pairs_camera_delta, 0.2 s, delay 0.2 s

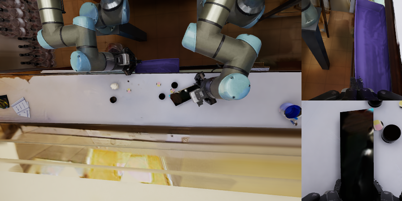R 217 -53 813, -7 -5 100, -43 -90 -7, 48. L -61 -189 889, 65 -15 74, 9 99 12, 3. Camera 1177, -20 23 -95

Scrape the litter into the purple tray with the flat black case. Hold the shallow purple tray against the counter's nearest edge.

R: position x=-25 y=-57 z=-8 grip=-40 | L: rotation rx=+0.0 ry=-0.1 rz=+0.0 grip=-2
